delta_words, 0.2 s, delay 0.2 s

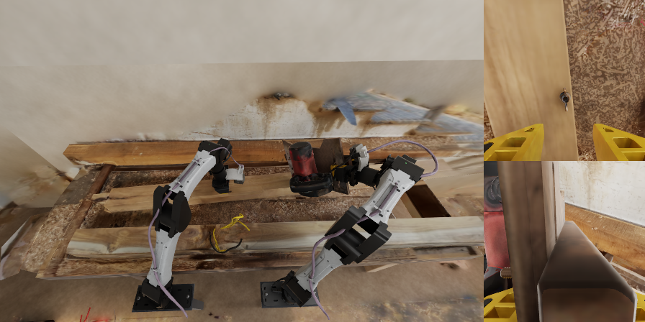R 353 570 437, -59 39 71, 79 9 61, 32. L -75 746 454, 19 98 -5, 1 -5 -100, 36. Camera 871, 0 78 63, 100 0 0

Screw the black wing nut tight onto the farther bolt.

R left 12 up 1 away 4 tipnear 1 ccw 1 tipleft 1 close 32 L right 4 cw 1 tipright 1 close 1
